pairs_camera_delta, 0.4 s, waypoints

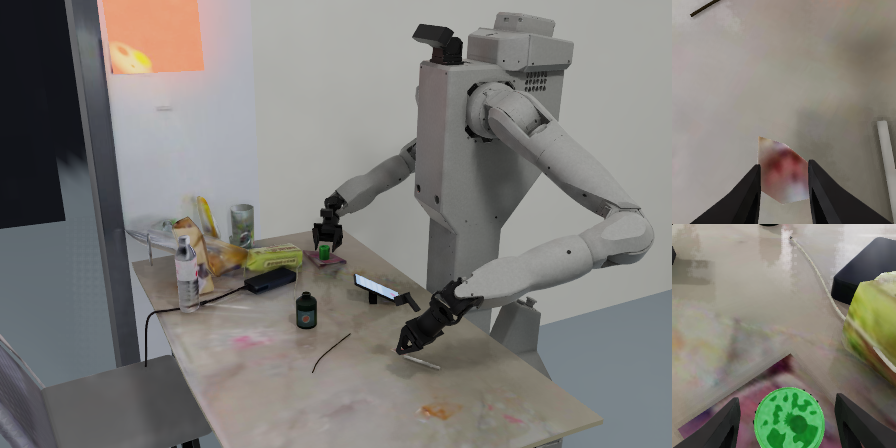R -40 85 2316, -15 70 -70, -99 -6 15, 57. L 166 308 1628, -55 65 52, 61 -10 79, 28. Camera 926, 0 -94 -34

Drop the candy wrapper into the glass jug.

R: position x=-10 y=-37 z=-74 rotation rx=-3.7 ry=+1.0 rz=-5.2 grip=-5 | L: position x=-79 y=-75 z=+61 rotation rx=-5.9 ry=+3.1 rz=+15.4 grip=-6
